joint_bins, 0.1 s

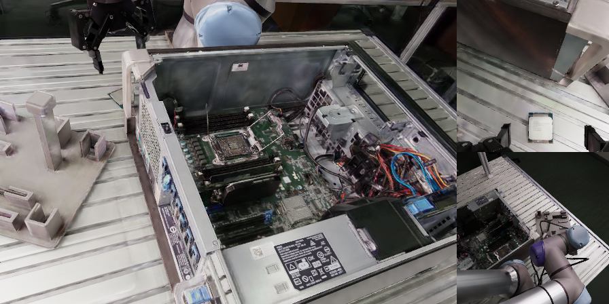R joints -12 -122 147 -106 -77 54, 152 -224 91, 24 10 -97, 39 -92 0, 83. Camera 696 -316 491, -55 39 -74, 36 91 21

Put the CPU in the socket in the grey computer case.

127 131 130 123 128 127 255
